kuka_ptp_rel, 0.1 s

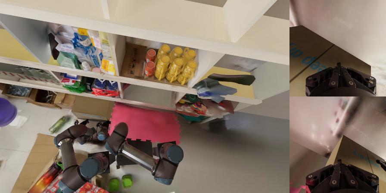R joints 145 11 63 -187 -124 33, 417 276 250, 64 -7 -76, -17 95 -24, 0. L joints 120 35 54 -209 -123 9, 494 550 105, 65 -26 -71, -7 92 -39, 0. Camera 76 -3 1923, 34 -12 -93, -14 -99 7

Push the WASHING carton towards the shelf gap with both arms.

R: PTP_REL {A1 -0.05, A2 0.00, A3 -0.04, A4 0.02, A5 -0.06, A6 -0.12}
L: PTP_REL {A1 -0.11, A2 -0.14, A3 0.21, A4 -0.13, A5 0.11, A6 -0.07}
L: GRIP(0.3)
